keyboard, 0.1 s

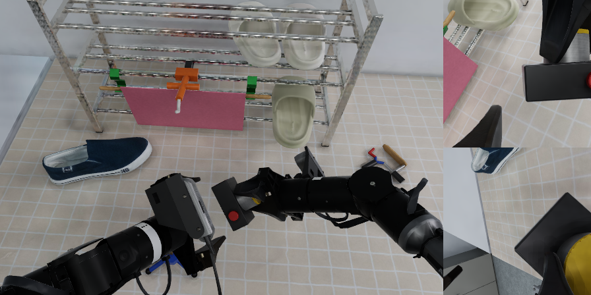R 50 567 292, -79 56 26, 53 83 -15, 46. L -28 524 242, 55 57 60, 40 46 -80, 99. Camera 764, 0 81 58, 100 0 0

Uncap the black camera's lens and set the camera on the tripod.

R> a1 r1 x46 L> a1
